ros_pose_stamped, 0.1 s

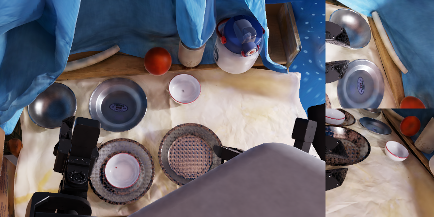R 301 -163 29, 61 51 -61, -9 -72 -69, 19. L 444 154 81, 79 -8 -60, -34 -88 -33, 27. Camera 139 28 887, 33 -9 -94, -26 -97 0
right_pose: {position: {x: 0.3012, y: -0.1633, z: 0.0286}, orientation: {x: -0.883, y: 0.159, z: -0.285, w: 0.338}}
right_gripper: {position: 0.0190}
left_pose: {position: {x: 0.4437, y: 0.1539, z: 0.0808}, orientation: {x: -0.864, y: 0.236, z: -0.439, w: 0.073}}
left_gripper: {position: 0.0271}

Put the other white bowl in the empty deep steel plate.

right_gripper: {position: 0.0195}
left_pose: {position: {x: 0.4537, y: 0.1581, z: 0.0793}, orientation: {x: -0.871, y: 0.208, z: -0.439, w: 0.073}}
left_gripper: {position: 0.0276}
